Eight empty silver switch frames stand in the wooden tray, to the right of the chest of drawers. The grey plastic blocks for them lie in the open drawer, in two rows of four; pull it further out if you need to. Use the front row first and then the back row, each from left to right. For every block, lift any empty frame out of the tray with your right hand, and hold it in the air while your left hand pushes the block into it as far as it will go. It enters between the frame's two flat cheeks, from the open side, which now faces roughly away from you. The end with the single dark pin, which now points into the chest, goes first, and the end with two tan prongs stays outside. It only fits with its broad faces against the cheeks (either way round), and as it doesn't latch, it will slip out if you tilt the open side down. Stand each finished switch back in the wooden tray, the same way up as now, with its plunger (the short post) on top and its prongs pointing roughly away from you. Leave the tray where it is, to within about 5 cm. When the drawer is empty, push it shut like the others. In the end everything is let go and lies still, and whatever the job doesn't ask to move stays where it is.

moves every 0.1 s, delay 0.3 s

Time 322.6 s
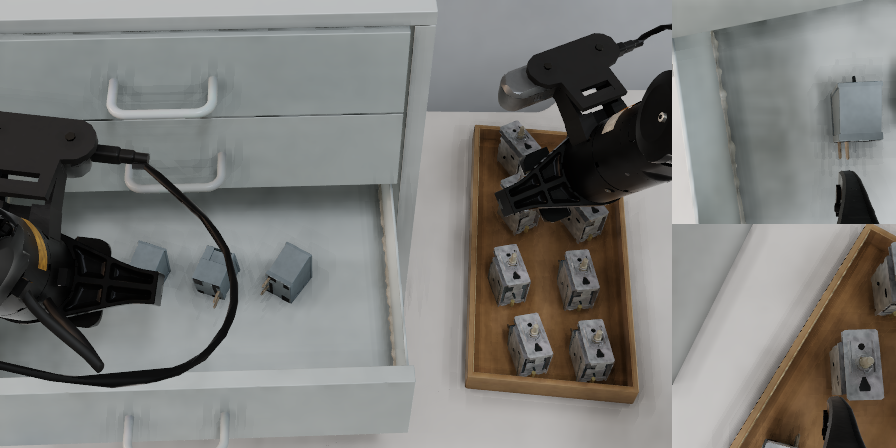C552 R544668391478586546590500543041 L454648354506589546599501486032

R499504496
R499505496
R499505496
R499504496
R499504496
R499505496
R497512501 L500509504
R495518505 L499515507
R495519505 L499516507
R494518504 L499515507
R494515504 L499513506
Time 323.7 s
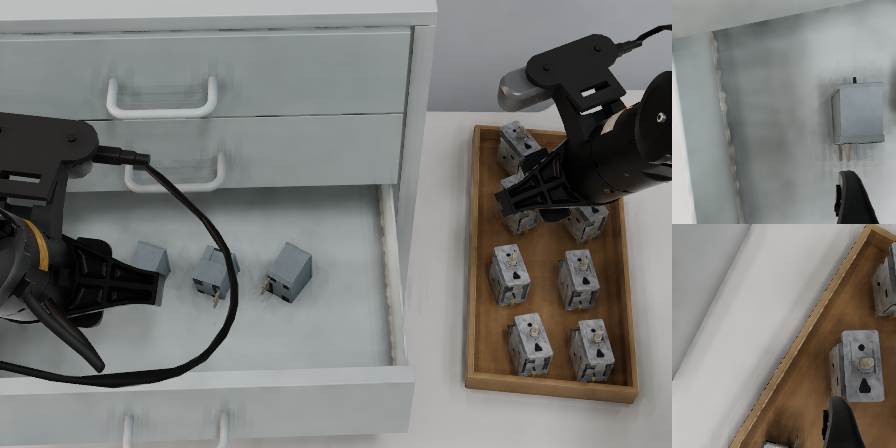C552 R544668392478586546590500543041 L454649354506589546599501486032

R495512504 L500512505
R495509503 L500509504
R495509502 L500507503
R495509502 L500507504
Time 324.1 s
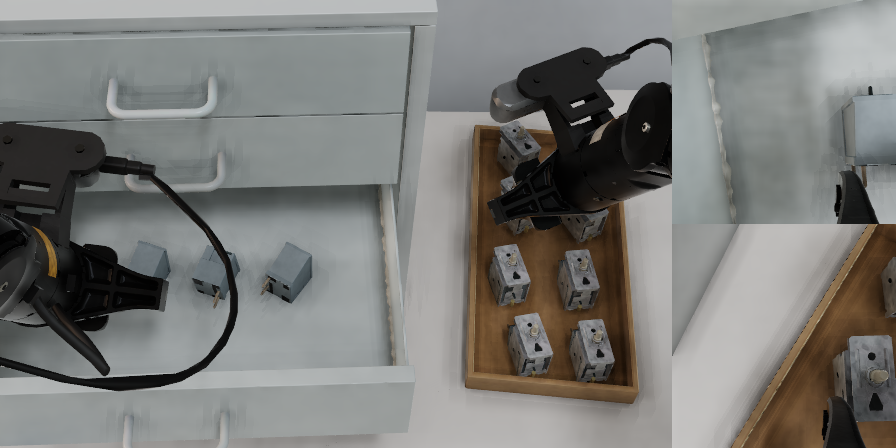C552 R543675394478587545590501543041 L454655357506589546599501485032

R494510501 L500507504
R494510501 L500507504
R494507500 L500504503
R494504499 L500501502
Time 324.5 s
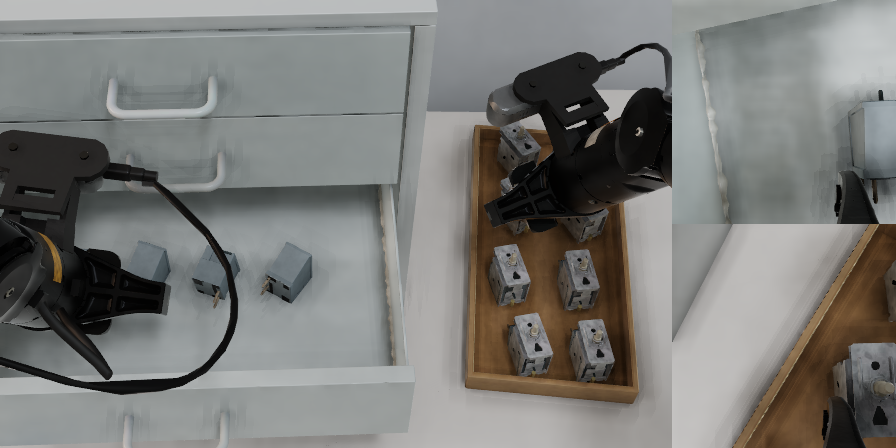C552 R543677395478587545590500543041 L454657358506589546599501485033

R494502499
R494502499
R494502499
R494502498
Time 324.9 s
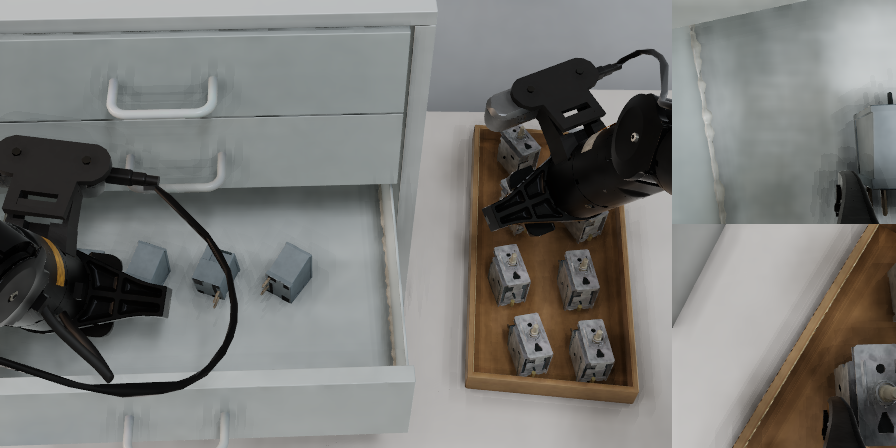C552 R543679396478587545590500543041 L454659359506589546599501485033

R495502498
R495502498
R494503498
R494502498
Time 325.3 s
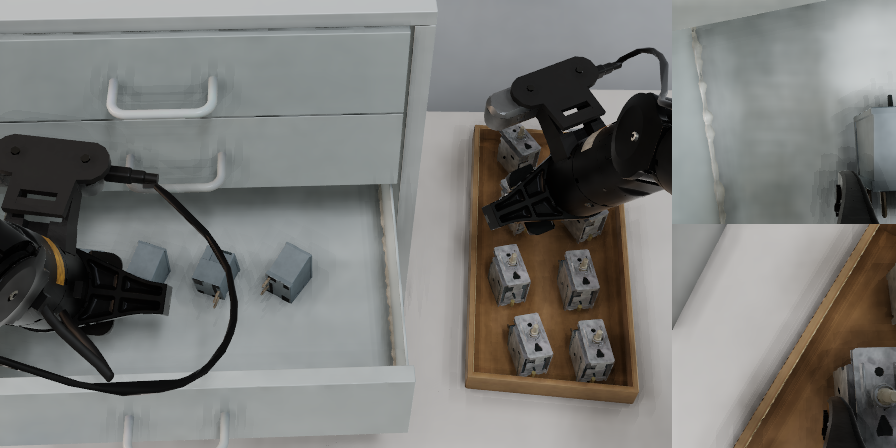C552 R543679396478586545590500543041 L454659359506589546599501486033

R495502498
R495502498
R495502498
R494502498
R493502498
R493502498
R493502498
R494502498
R494503498
R494503497
R494503497
R495503497
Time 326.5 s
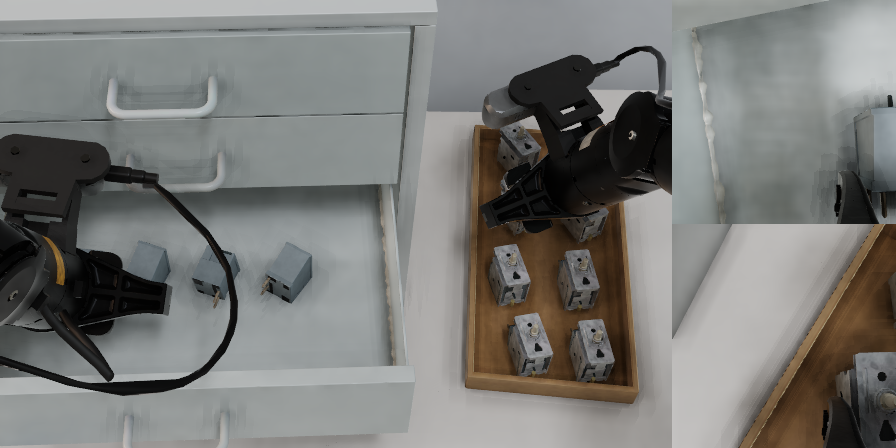C552 R543678396478586546590500543041 L454659359506589546599501486033

R495503497
R495503497
R495503497
R495503497
R495503497
R497502498
R498502498
R500501499
R500501498
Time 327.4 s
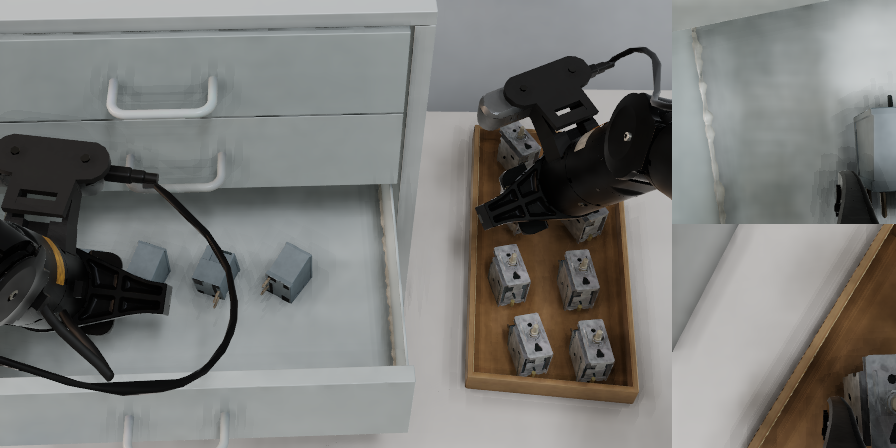C552 R542679396478586545590500544041 L454659359506589546599501486033

R499501498
R500501499
R500501499
R500501498
R499501499
R499501498
R499501498
R500501499499500500460 L500500501500500500467
R500501499499500500460 L500500501500500500467
R500501498499500500474 L500500500500500500481
R500501498499500500475 L500501499500500500482
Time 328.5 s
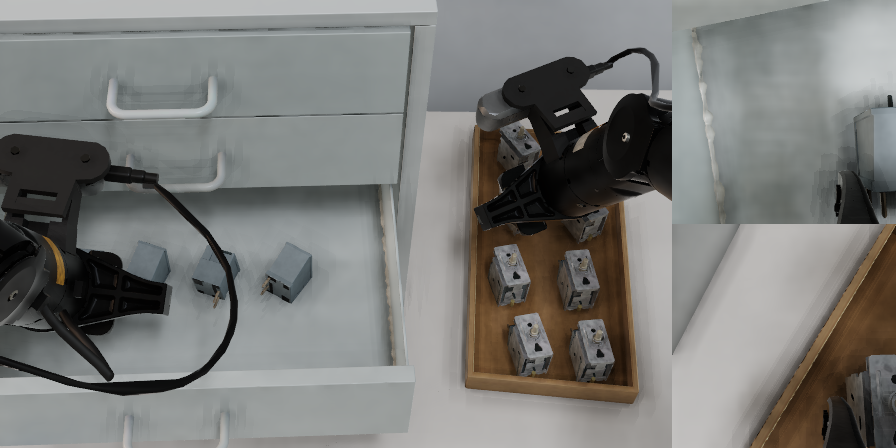C552 R542679396478586545590500544041 L454659359506589546599501486033

R499501498499500500475 L500501499500500500482
R499501498499500500475
R500483497502500502490 L501484490
R500466495504499503490 L501467481
R503449488509499503490 L500455474500501501490
R507437484515500502490 L502454468499503502490
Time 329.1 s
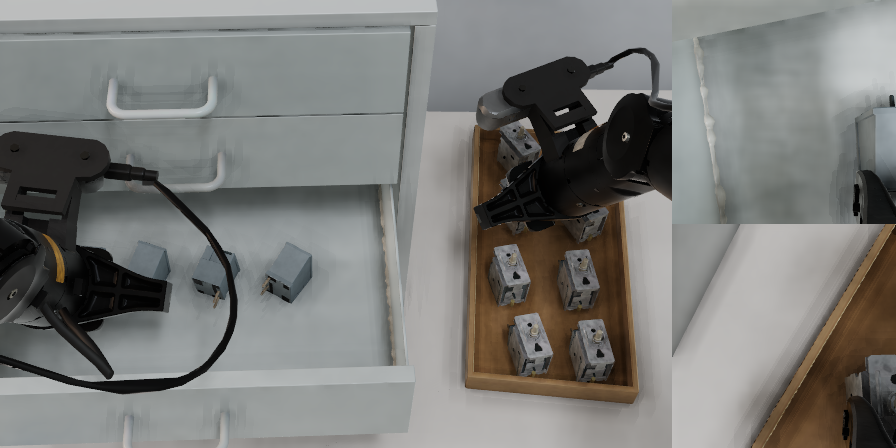C552 R542679396478586545590501543025 L454659359506588546599501486019

R507443478516500500490 L504466472498507503490
R506453475515499497490 L504476478498510505490
R505462472513498496490 L505482483498512506490
R499467469512496495490 L506483487500513507490
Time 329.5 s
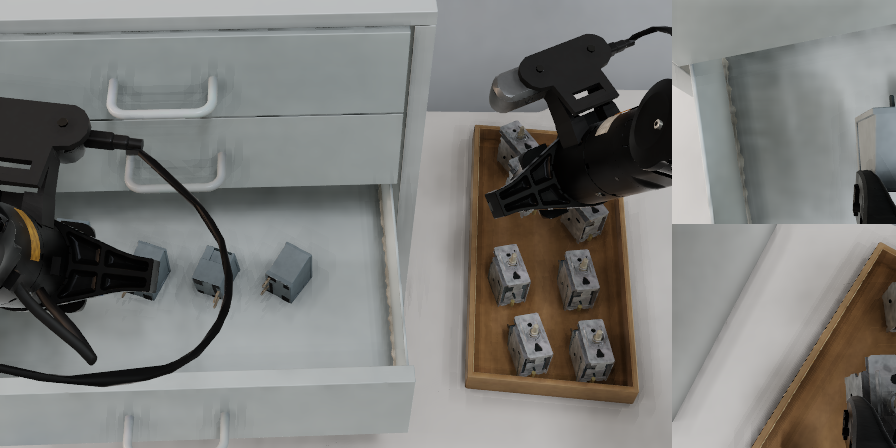C552 R542665391475582552590499545025 L454644354506587549599502485019

R494469467512495494490 L507483490501514507490
R491469466513495493490 L507482492501515507490
R486471467514494493490 L506483492501516507490
R482473468514492493490 L506484492501516507490
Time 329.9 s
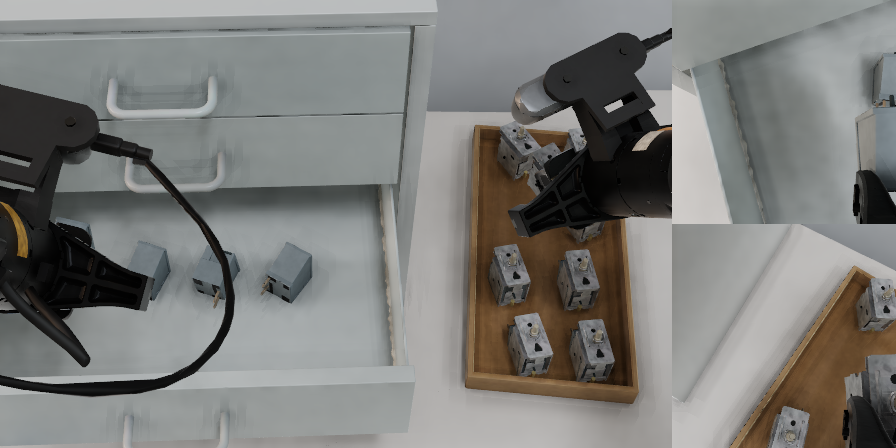C552 R543654383477576561588490546025 L455638350506587548597507475019

R481475470514492494490 L506485492501515507490
R478476471514491494490 L507486492501516507490
R476477473514490494490 L507486492501516508490
R476478475514490495490 L506487492501516507490
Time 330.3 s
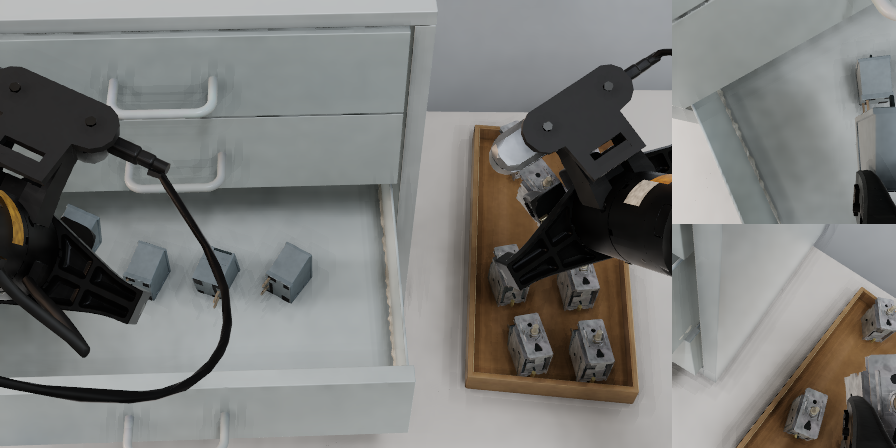C552 R537645370477568569583477551025 L456633349508587549589516458019

R474479476513491496490 L506487492501515507490
R472479476513491497490 L505487491501515507490
R472480476513490496490 L506488491501515507490
R471480476513490497490 L506488491501515507490
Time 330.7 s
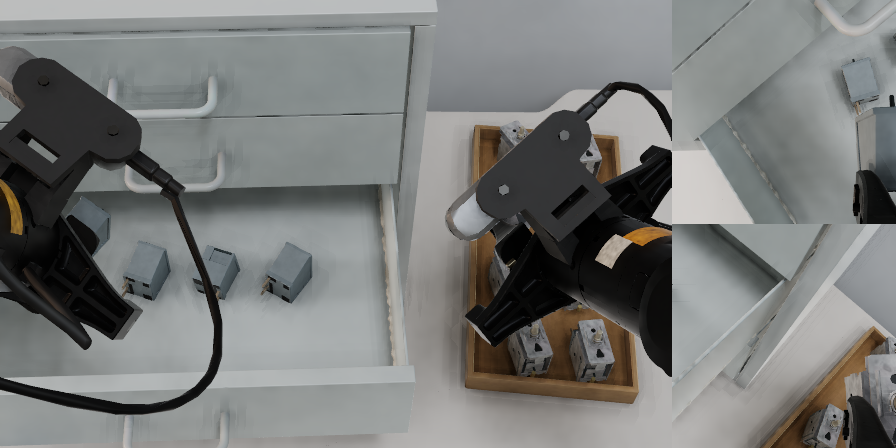C552 R528638361472560575574464556025 L458630348509586550579524444019

R470480477512490498490 L506489492501516507490
R469480476512490498490 L505489492501516507490
R469480476512490499490 L505489491501516507490
R469480476512491500490 L505489491501515507490
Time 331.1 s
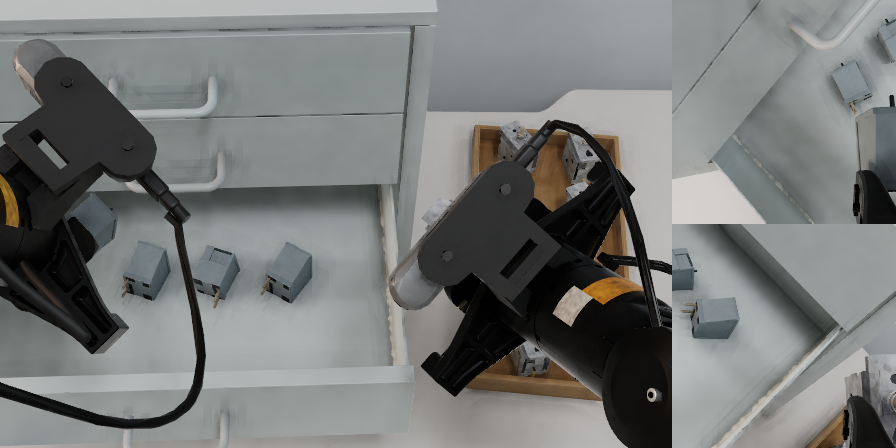C552 R518633353464551578565454560025 L459627347510586550567532433019

R469481476512491500490 L505489491501515507490
R480485484509494500490 L505491492500511505490
R481485483508494500490 L505492492500511505490
R478485480508493501490 L505492492500512505490
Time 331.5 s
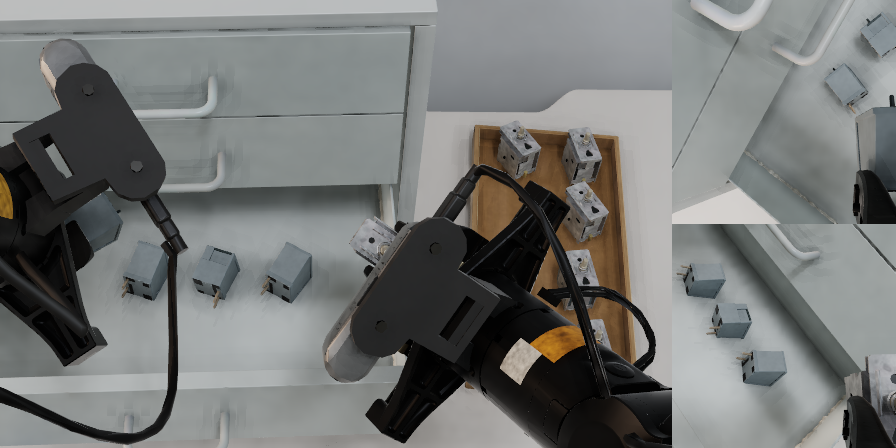C552 R506627345455542579557445562025 L460624346511586550552538423019

R472482475509491502490 L505491491501514506490
R481486482507494501490 L504492492500511504490
R481486481508494501490 L504492492500511504490
R479484478509493501490 L504492492500512505490
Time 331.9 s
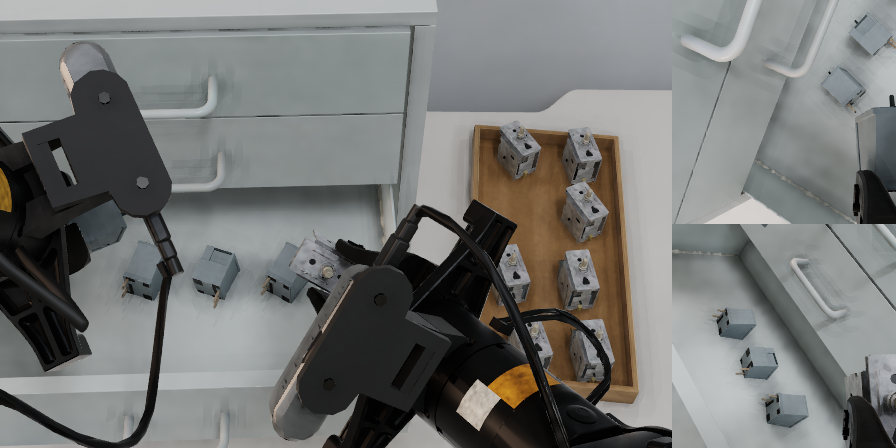C552 R497623339448535578551440562025 L460622345512586550539542418019

R474482473509492502490 L504491491501514506490
R482487481507494502490 L504493492501510505490
R493491491504498502490 L505491491501513506490
R500494499 L505490490501517508490
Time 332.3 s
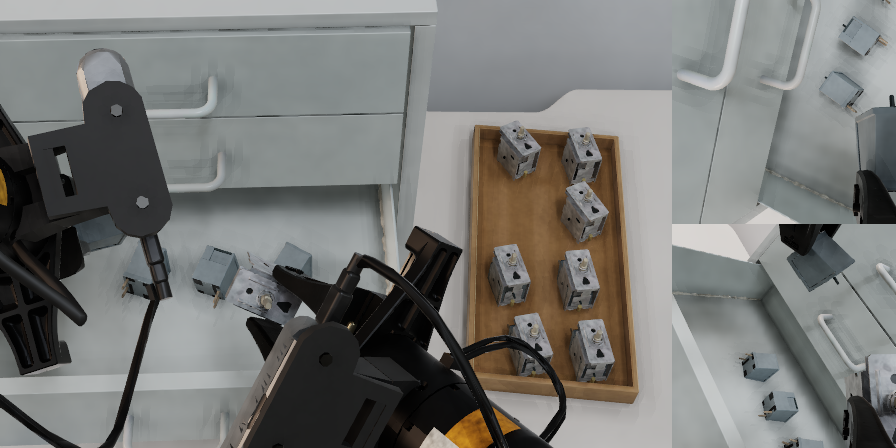C552 R488620332440529575545435561025 L461620344513586550526546415019

R502496501 L505488490502522510490
R502497501 L506488489502523510490
R502497501 L506488488502523510490
R502496501 L506489488502523510490
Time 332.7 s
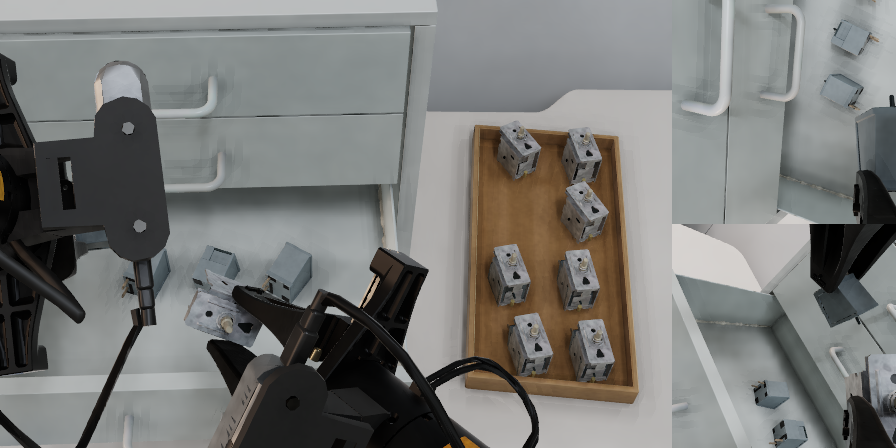C552 R485618328437526573543433561025 L461619343514585550513549414019

R502497501 L506489488503523510490
R502497501 L506490488503523510490
R502497501 L506490488503523510490
R502497501 L506490488503523511490
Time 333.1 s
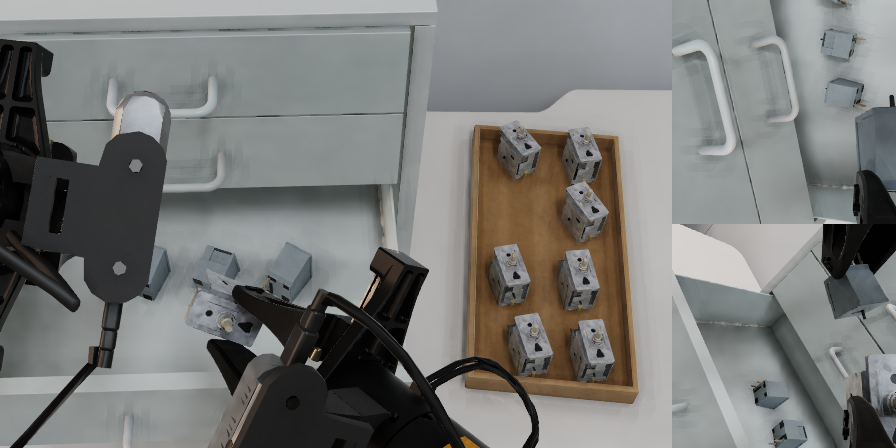C552 R485618328437526573544433561025 L462615341516585550482552416019

R502497501 L506490488503524511490
R502497500 L506490487503524510490
R502498500 L507492487502522509490
R502498500 L509493487502521509490
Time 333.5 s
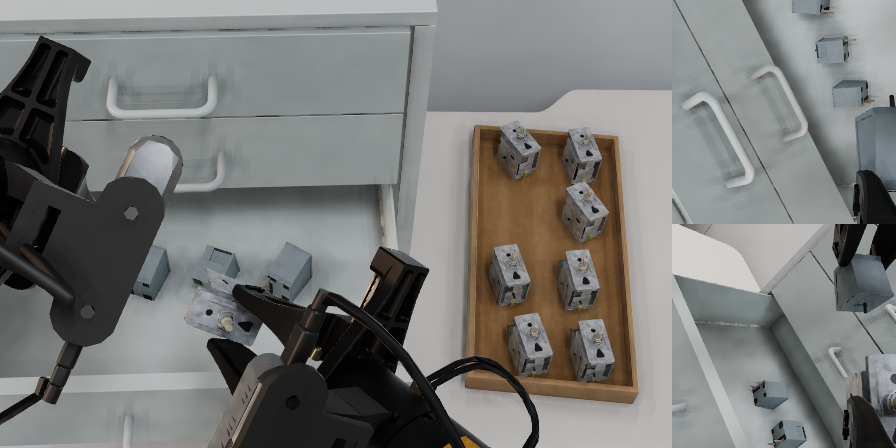C552 R485617328437525573544433560025 L463612339518585549456552427019

R502498500 L512497489501515506490
R502498500 L513500490500509503490
R502498500 L512503491499505501490
R501498500 L510504493499503501490
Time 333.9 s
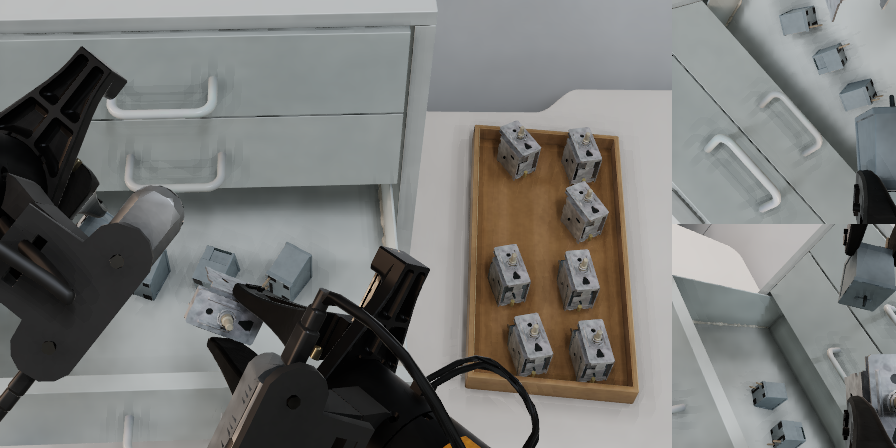C552 R485617328437525574544433560025 L464610338520585549435549442019

L509505494
L510506495499502501490
L508506496
L506507497
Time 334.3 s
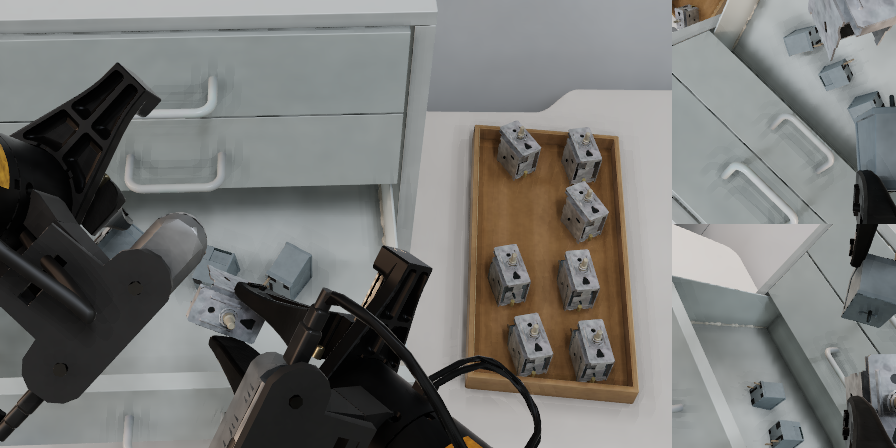C552 R485617328437525574544433560025 L468610336522585548431549446019

L504507498
L503507498
L502506497
L502506497
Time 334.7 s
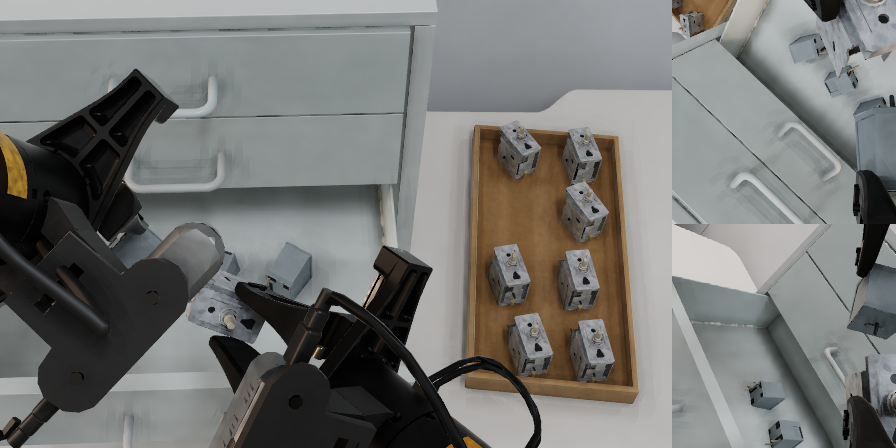C552 R485617328437525574544433560025 L470610335523585548431549447019

L502506497
L502506497
L502506497
L502506497
L501506498
L501504498
L501502499
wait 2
